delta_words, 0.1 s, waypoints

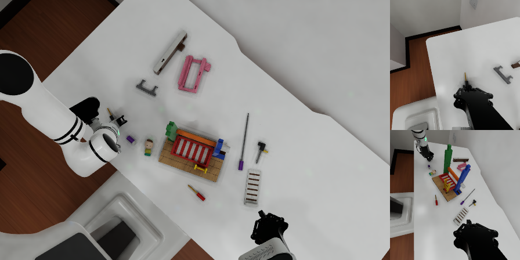R 172 678 -131, -5 87 49, 79 -27 54, 0. L -262 826 131, -19 92 33, 86 0 51, 15. Camera 843, 0 99 13, 100 0 0

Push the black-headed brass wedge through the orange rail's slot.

R away 1 ccw 1 L near 1 tipaway 0 close 15
